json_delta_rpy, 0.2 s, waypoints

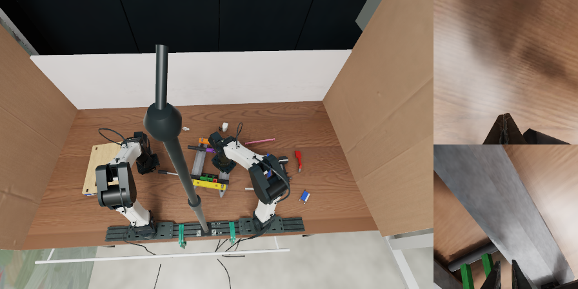R 265 -89 76, 2 4 -100, -69 -72 -5, 9. L 281 253 62, -2 -13 -99, 35 -93 12, 2. Camera -149 -35 1010, 51 -3 -86, -5 -100 0

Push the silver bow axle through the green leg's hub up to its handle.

{"right": {"position": {"x": -11.7, "y": -14.2, "z": -19.0}, "rotation": {"roll": -3.5, "pitch": 3.0, "yaw": -0.2}, "grip": 0.08}, "left": {"position": {"x": -1.1, "y": 2.5, "z": -1.0}, "rotation": {"roll": -1.1, "pitch": -0.5, "yaw": -6.4}}}
